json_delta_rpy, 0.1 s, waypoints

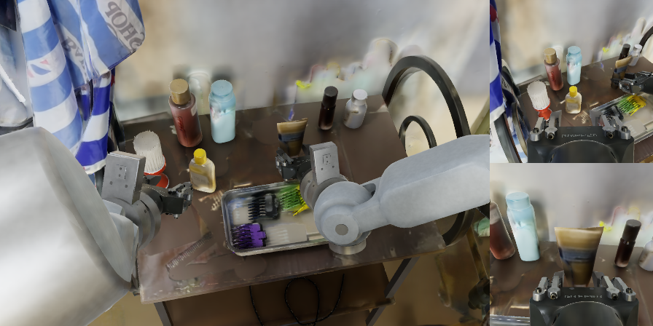R 596 25 73, 83 10 -55, 13 -99 0, 45. L 445 250 229, 68 -24 -69, -34 -94 0, 48. Camera -10 184 957, 55 -6 -84, -11 -99 0

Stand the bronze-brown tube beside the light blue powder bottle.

{"right": {"position": {"x": 25.6, "y": 32.0, "z": 2.1}, "rotation": {"roll": 0.3, "pitch": -0.5, "yaw": 0.2}, "grip": 0.33}, "left": {"position": {"x": -0.1, "y": -0.7, "z": 0.2}, "rotation": {"roll": -0.3, "pitch": -0.1, "yaw": 0.1}}}
